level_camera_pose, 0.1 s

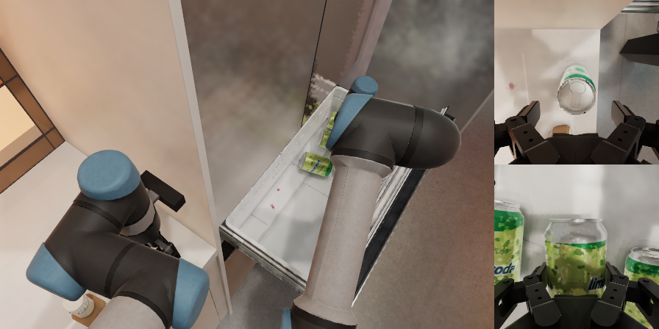R 316 1080 798, -13 99 2, -24 -1 -97, 63. L -190 716 260, 0 100 0, 81 0 -59, 85. Camera 1152, 0 84 54, 100 0 0
R579770449487599502476499403063 L452679315500600500581500441085

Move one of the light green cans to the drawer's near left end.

R581763449487599503476499403040 L452672315500600500581500441085
